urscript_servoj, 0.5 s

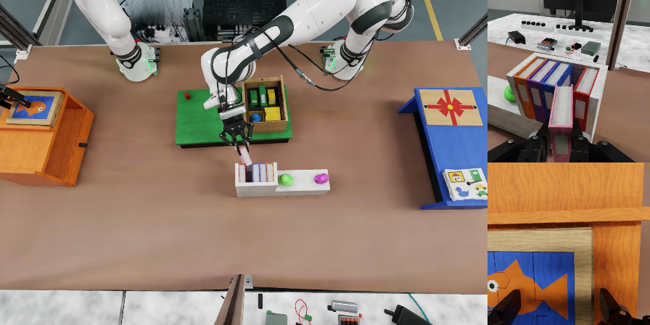R joints -43 -3 -5 -130 7 121 -49, 336 -866 213, 1 14 -99, -5 -99 -14, 89. L joints -34 39 -35 -94 86 101 -126, 522 16 203, 81 30 -51, 36 -93 0, 25. Camera 853 32 1049, -32 -1 -95, 0 100 -1
servoj([-0.7551, -0.0500, -0.0911, -2.2753, 0.1209, 2.1086, -0.8494]) # right
rq_move(0) # right
servoj([-0.5915, 0.6873, -0.6071, -1.6398, 1.5053, 1.7580, -2.1952]) # left
rq_move(184) # left

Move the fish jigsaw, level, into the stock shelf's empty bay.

servoj([-0.7586, -0.0500, -0.0864, -2.2754, 0.1212, 2.1089, -0.8494]) # right
servoj([-0.4875, 0.5467, -0.6049, -1.8558, 1.6381, 1.9961, -2.1949]) # left
rq_move(255) # left
